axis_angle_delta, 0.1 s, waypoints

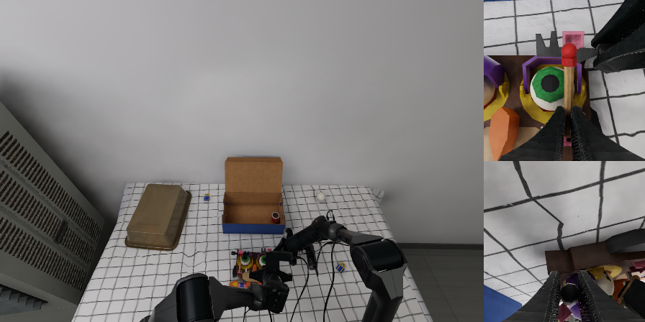R 280 -91 44, -10 63 -77, -98 5 18, 13. L 220 -50 53, 59 -2 -81, -5 -100 -1, 5. Camera -67 48 936, 69 1 -73, 1 -100 0

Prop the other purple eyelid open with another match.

right position: 0.0 0.0 0.0; rotation: -0.17 -0.28 0.95 0.5; gripper: 0.8
left position: 0.0 -0.4 0.2; rotation: -0.39 -0.34 -0.86 1.2; gripper: 0.0
